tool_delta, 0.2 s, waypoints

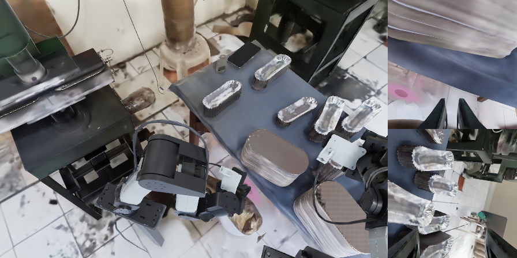R 402 523 281, 34 52 79, 20 -86 47, 59. L 169 790 262, 75 43 50, 66 -43 -62, 12. Camera 790, 0 85 53, 100 0 0

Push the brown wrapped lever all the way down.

R500500500500501501501 L526488456505499502535
